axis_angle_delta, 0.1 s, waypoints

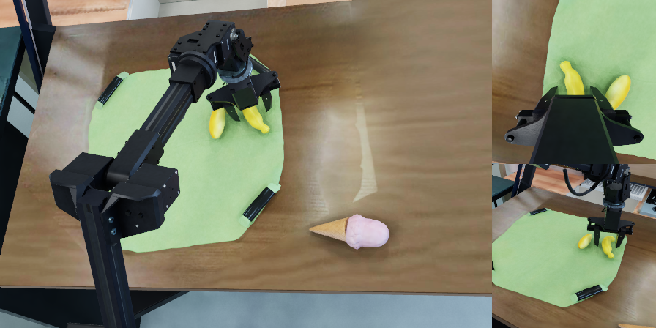R 402 -71 22, 1 0 -100, -37 93 0, 40. Camera -9 -261 730, 40 23 -89, 11 -97 -21

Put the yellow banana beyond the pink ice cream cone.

position: -0.1 -0.1 -0.4; rotation: 0.29 0.35 0.89 0.8; gripper: 2.6
